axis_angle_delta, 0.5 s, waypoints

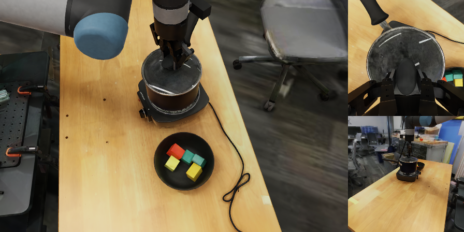R 650 53 234, 0 0 -100, 62 -79 0, 34. Camera 621 -402 795, 3 45 -89, 100 -8 0

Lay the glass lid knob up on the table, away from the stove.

position: 0.0 0.1 1.5; rotation: 0.17 0.06 0.98 0.1; gripper: 0.0
